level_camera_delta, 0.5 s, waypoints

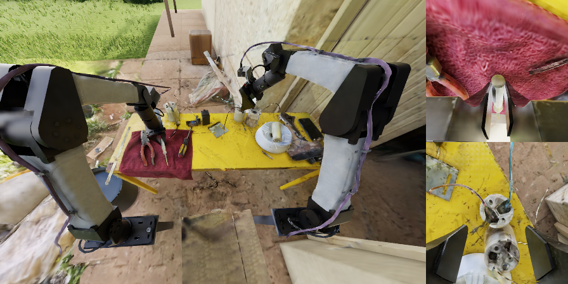R 176 394 494, -53 80 29, 49 0 87, 82. L -238 497 320, 3 100 0, 92 -2 39, 15. Camera 515, 2 84 55, 100 -2 0

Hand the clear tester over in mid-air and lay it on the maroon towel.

R500501499500500500499 L496501500500500502485
